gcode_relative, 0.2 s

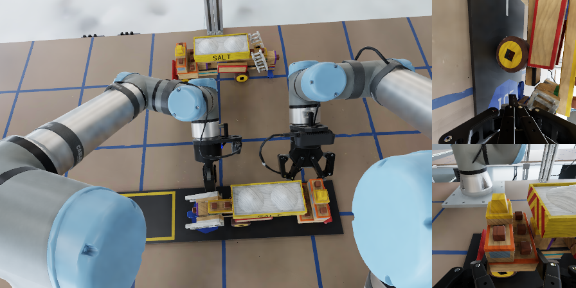R 368 -227 79, -85 0 -53, 0 100 0, 65. L 363 23 37, -83 -2 -55, -55 -1 83, 0. Camera 197 -27 807, 40 4 -92, -3 -100 -6

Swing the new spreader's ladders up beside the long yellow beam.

T1 G91 G1 X0.0 Y0.0 Z0.0 A0.0 B0.0 C0.0 S24.1
T2 G91 G1 X0.0 Y8.5 Z5.1 A0.0 B0.0 C0.0 S0.2
